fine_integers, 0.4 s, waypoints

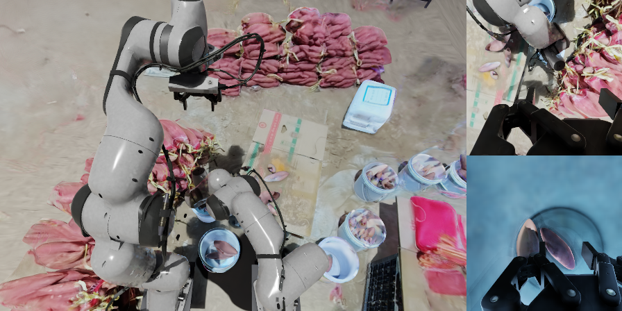R 438 115 63, -24 -13 -96, -47 89 0, 58. L 473 99 918, -8 0 -100, 0 100 0, 89. Camera -106 -26 1547, 54 0 -84, 4 -100 2
43793,11526,6337,6895,-27928,946,5753,47303,9887,91816,-49,-30585,-6,8880

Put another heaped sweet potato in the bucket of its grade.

43660,11311,11838,6973,-27898,1002,5764,47288,9872,91822,-29,-30586,-6,8880
